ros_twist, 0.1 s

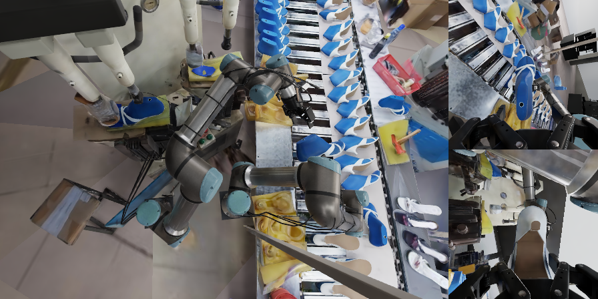R 187 -613 376, 75 41 52, -44 -27 86, 72. L 294 -511 510, -56 -50 -66, -57 -34 75, 87. Camera -25 -84 1347, 27 -8 -96, -10 -99 5

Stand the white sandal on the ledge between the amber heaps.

right_twist: {linear: {x: 0.000, y: 0.000, z: 0.000}, angular: {x: 0.00, y: 0.00, z: 0.00}}
right_gripper: {position: 0.032}
left_twist: {linear: {x: 0.000, y: 0.000, z: 0.000}, angular: {x: 0.01, y: 0.00, z: 0.03}}
left_gripper: {position: 0.087}
